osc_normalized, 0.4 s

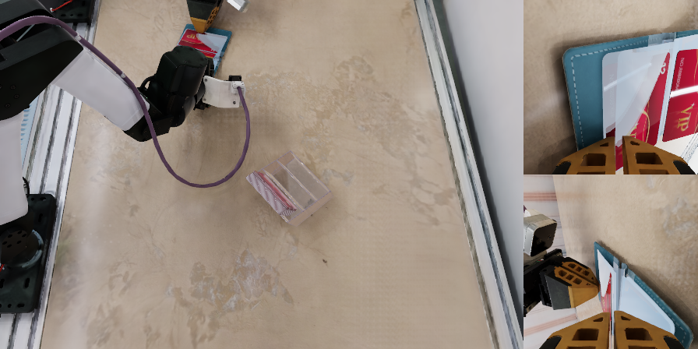R 293 55 42, 25 86 -44, -13 -43 -90, 0. L 276 180 19, -20 -65 -74, -22 -70 68, 0. Camera 382 -537 753, 2 44 -90, 100 -3 1

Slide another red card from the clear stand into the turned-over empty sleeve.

[-0.003, 0.000, 0.008, 0.004, -0.002, 0.000, 1.00, 0.000, 0.000, 0.000, 0.000, 0.000, 0.000, 1.00]
